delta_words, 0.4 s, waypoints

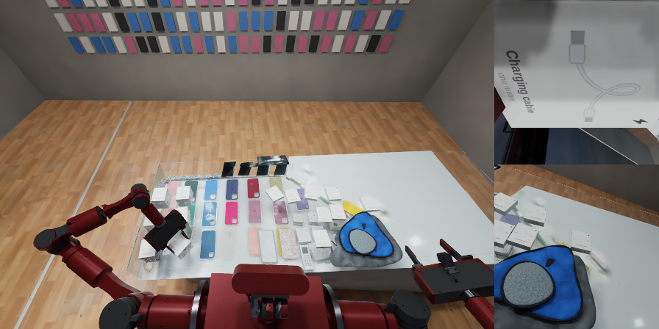R 537 678 229, 3 41 91, 95 -30 10, 92. L -321 959 349, 30 93 -22, 60 0 80, 73. Camera 1017, -1 76 65, 100 2 0

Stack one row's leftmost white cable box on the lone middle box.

R right 0 close 1 L down 14 tipaway 0 close 13
